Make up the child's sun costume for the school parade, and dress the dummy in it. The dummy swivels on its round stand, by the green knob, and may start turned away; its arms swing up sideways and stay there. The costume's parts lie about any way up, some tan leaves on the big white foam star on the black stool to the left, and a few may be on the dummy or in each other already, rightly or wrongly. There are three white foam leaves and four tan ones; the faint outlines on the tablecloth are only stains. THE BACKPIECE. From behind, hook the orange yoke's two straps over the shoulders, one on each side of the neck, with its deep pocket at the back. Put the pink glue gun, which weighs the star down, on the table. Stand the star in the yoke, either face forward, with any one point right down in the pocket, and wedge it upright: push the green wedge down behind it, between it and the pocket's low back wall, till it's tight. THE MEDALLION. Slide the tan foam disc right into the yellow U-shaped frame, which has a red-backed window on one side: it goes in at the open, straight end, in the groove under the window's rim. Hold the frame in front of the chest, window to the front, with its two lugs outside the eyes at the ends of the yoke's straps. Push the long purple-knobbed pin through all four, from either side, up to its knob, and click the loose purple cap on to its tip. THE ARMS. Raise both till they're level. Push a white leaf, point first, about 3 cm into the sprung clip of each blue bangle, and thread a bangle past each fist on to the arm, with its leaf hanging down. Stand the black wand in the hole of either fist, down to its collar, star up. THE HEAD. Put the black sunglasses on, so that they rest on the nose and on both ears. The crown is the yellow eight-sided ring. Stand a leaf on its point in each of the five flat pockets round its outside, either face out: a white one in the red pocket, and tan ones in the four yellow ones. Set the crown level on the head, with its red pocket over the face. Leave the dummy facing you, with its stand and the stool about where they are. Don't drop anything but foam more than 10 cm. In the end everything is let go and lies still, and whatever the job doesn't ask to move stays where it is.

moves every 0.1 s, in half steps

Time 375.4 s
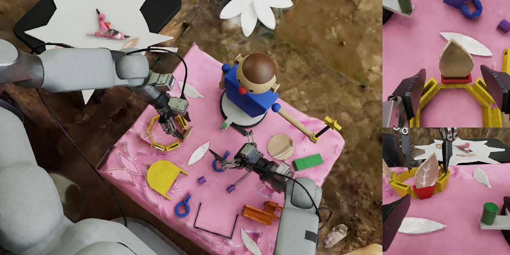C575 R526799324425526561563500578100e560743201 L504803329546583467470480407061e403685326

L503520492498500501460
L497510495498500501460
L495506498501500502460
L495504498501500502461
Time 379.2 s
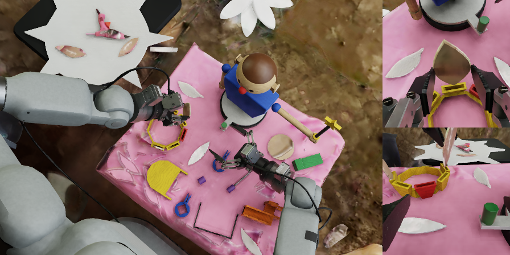C575 R526799324425526561563500578100e560743201 L504791341554581522535502406040e387679317

L500514500502492499490
L501514502502492499490
L500516500503492501490
L500512500
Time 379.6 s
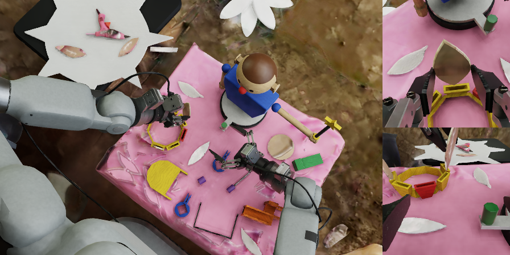C575 R526799324425526561563500578100e560743201 L504794342553580527541504409040e388681317

L501506497
hold
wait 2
L498506496
L495508496
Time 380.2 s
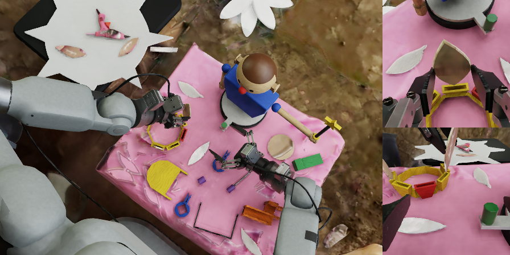C575 R526799324425526561563500578100e560743201 L504794342553580527541504409040e388682318

L495512494
L496512497
L497512499
L497512499
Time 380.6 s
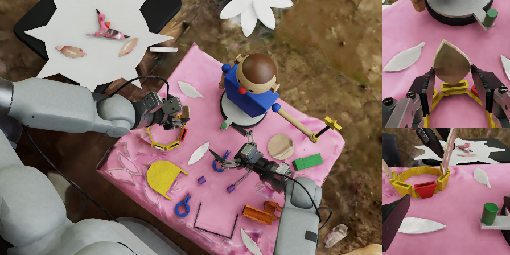C575 R526799324425526561563500578100e560743201 L504797341553580527541504409040e389683318

L497514499
L496514497
L497510499
L499510498
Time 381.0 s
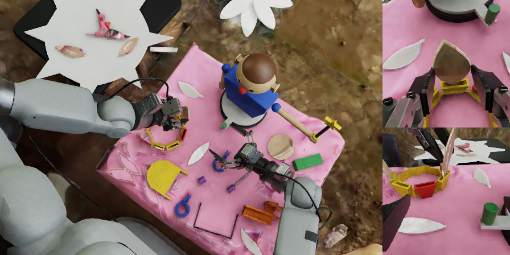C575 R526799324425526561563500578100e560743201 L503799341553580527541504409040e389684318

L499512498
L498512496
L496512497
L498512496497502499490
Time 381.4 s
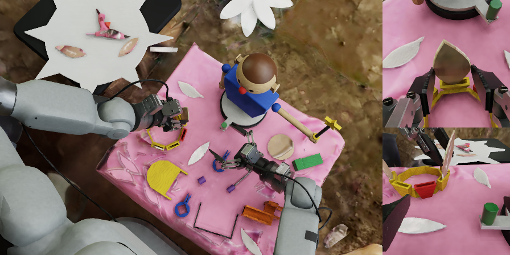C575 R526799324425526561563500578100e560743201 L503801341553580527541504409040e390684318

L498514496
L498514501
L497514499
L496512497
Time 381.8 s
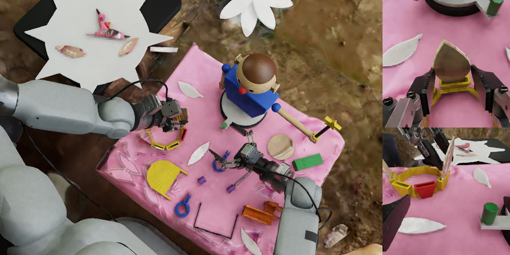C575 R526799324425526561563500578100e560743201 L502803341553580526541503409040e390685318

L498508496
L501504497
hold
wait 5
L499500498500502500514
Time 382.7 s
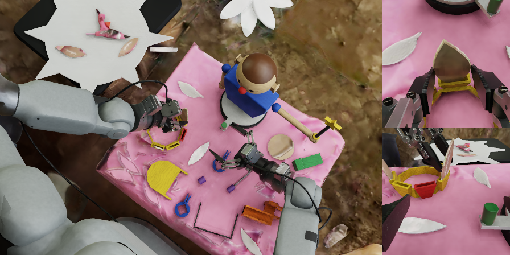C575 R526799324425526561563500578100e560743201 L502804341553581526540503409040e390686318

L499500498500502500513
L498500501500500500511
hold
hold
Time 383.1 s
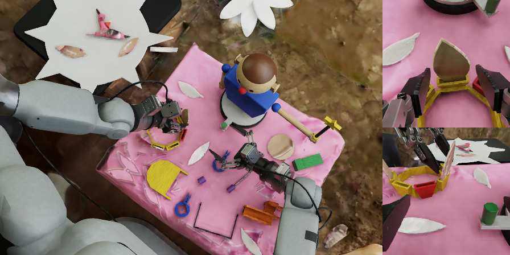C575 R526799324425526561563500578100e560743201 L503804340554581526540503408051e390685318

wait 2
L487480496
L475462491
L462448493504506503505
L458444497507514505505
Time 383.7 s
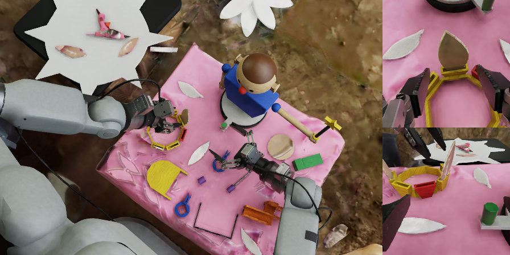C575 R526799324425526561563500578100e560743201 L496797339553581525537505407053e385679315

L464464517512524510500
L474484532515530512500
L475496542518530513500
L470498547519530515500
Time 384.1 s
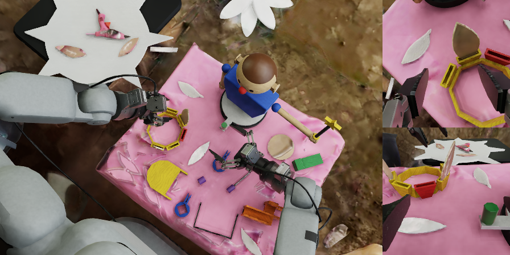C575 R526799324425526561563500578100e560743201 L491794344551583523515518403055e382674313

L471500544517532516500
L472500546516530514500
L470502547518530513500
L471502544519530515500
